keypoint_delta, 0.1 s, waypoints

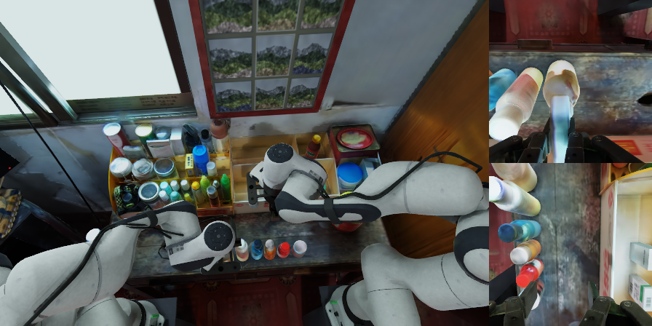R 88 946 419, 1 100 0, -7 0 100, 62. L -98 994 300, -8 97 23, -99 -6 -10, 19. Camera 1179, -1 83 55, 100 2 0

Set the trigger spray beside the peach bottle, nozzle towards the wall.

R498500499502500507503499498 L502502504518500507481498502
